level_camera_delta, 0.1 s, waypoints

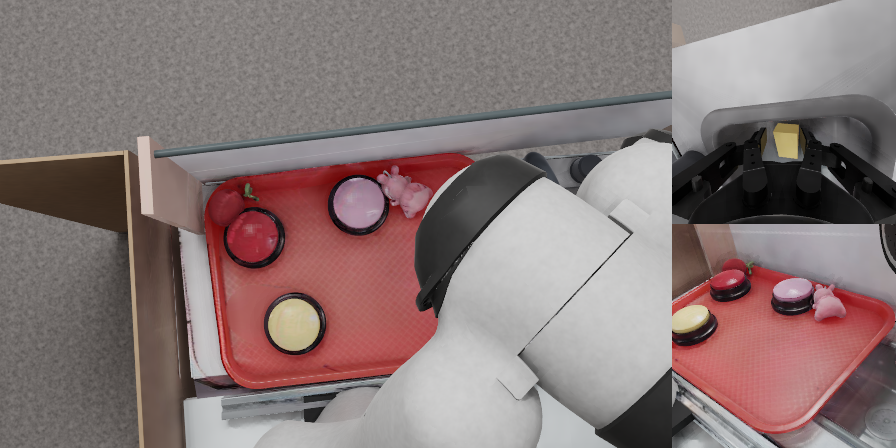R 371 1080 66, -11 97 19, -9 19 -98, 43. Camera 1112, -1 100 9, 100 1 0

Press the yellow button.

R497499498500499500499
